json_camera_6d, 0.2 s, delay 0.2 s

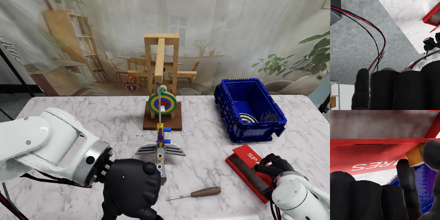R 339 204 652, -57 0 82, -82 2 -57, 17, tips -11 -142 195, -1 -160 185, -30 -138 94, -13 -137 83, 2 -129 80. L -45 219 373, 0 87 49, 100 0 -1, 80, tips -67 115 192, -55 212 188, -29 139 86, -18 136 76, 1 131 70. Camera 708, 0 -68 -73
{"right": {"position": [0.339, 0.204, 0.652], "rotation": [0.018, 1.000, 0.010, -0.820, 0.021, -0.571], "gripper": 0.017, "thumb": [-0.011, -0.142, 0.195], "index": [-0.001, -0.160, 0.185], "middle": [-0.030, -0.138, 0.094], "ring": [-0.013, -0.137, 0.083], "little": [0.002, -0.129, 0.080]}, "left": {"position": [-0.045, 0.219, 0.373], "rotation": [0.012, -0.491, 0.871, 1.000, 0.003, -0.012], "gripper": 0.080, "thumb": [-0.067, 0.115, 0.192], "index": [-0.055, 0.212, 0.188], "middle": [-0.029, 0.139, 0.086], "ring": [-0.018, 0.136, 0.076], "little": [0.001, 0.131, 0.070]}}

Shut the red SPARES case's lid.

{"right": {"position": [0.322, 0.241, 0.673], "rotation": [0.231, 0.962, 0.148, -0.892, 0.270, -0.362], "gripper": 0.000, "thumb": [-0.011, -0.142, 0.195], "index": [-0.001, -0.161, 0.186], "middle": [-0.030, -0.138, 0.094], "ring": [-0.013, -0.137, 0.083], "little": [0.002, -0.129, 0.080]}, "left": {"position": [-0.045, 0.219, 0.373], "rotation": [0.012, -0.491, 0.871, 1.000, 0.004, -0.012], "gripper": 0.083, "thumb": [-0.066, 0.116, 0.192], "index": [-0.054, 0.211, 0.189], "middle": [-0.029, 0.139, 0.086], "ring": [-0.018, 0.136, 0.076], "little": [0.001, 0.131, 0.070]}}
